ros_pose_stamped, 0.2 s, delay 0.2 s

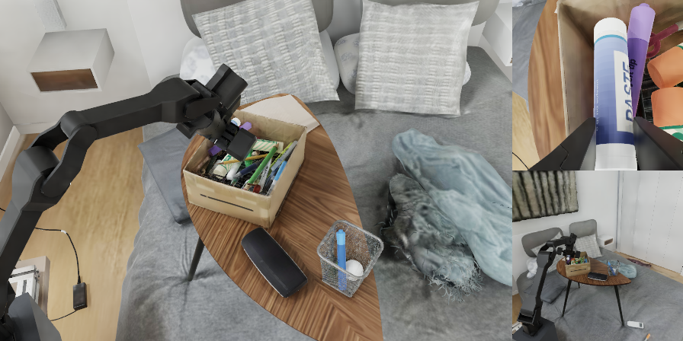R 550 165 119, 41 47 -79, 46 -85 -26, 17. Camera 243 -529 799, 34 59 -73, 86 -51 -1
pose: {position: {x: 0.5500, y: 0.1653, z: 0.1194}, orientation: {x: -0.925, y: -0.195, z: -0.261, w: 0.197}}
gripper: {position: 0.0167}

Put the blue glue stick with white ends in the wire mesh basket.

pose: {position: {x: 0.5504, y: 0.1676, z: 0.1456}, orientation: {x: -0.917, y: -0.195, z: -0.281, w: 0.204}}
gripper: {position: 0.0109}
